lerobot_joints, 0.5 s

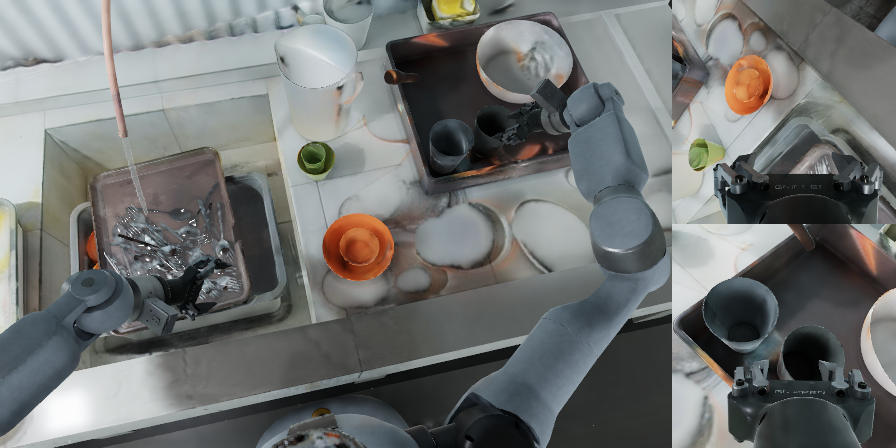R joints -143 -35 69 40 70 -9 -51, 635 -620 197, 50 15 -86, 58 -79 20, 61. L joints 117 25 -68 -120 -19 -6 40, 408 119 249, 19 -54 -82, -62 58 -53, 90. Camera 75 -30 1253, 37 -10 -92, -27 -96 0
{"right_j1.pos": -143.2, "right_j2.pos": -35.0, "right_j3.pos": 69.1, "right_j4.pos": 39.5, "right_j5.pos": 69.6, "right_j6.pos": -8.6, "right_j7.pos": -51.1, "right_grip.pos": 60, "left_j1.pos": 116.6, "left_j2.pos": 25.0, "left_j3.pos": -68.1, "left_j4.pos": -120.0, "left_j5.pos": -18.8, "left_j6.pos": -5.8, "left_j7.pos": 39.6, "left_grip.pos": 89}

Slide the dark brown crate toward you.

{"right_j1.pos": -140.9, "right_j2.pos": -38.9, "right_j3.pos": 62.1, "right_j4.pos": 35.9, "right_j5.pos": 56.7, "right_j6.pos": 2.5, "right_j7.pos": -57.2, "right_grip.pos": 61, "left_j1.pos": 116.6, "left_j2.pos": 25.0, "left_j3.pos": -68.1, "left_j4.pos": -120.0, "left_j5.pos": -18.8, "left_j6.pos": -5.8, "left_j7.pos": 39.6, "left_grip.pos": 89}
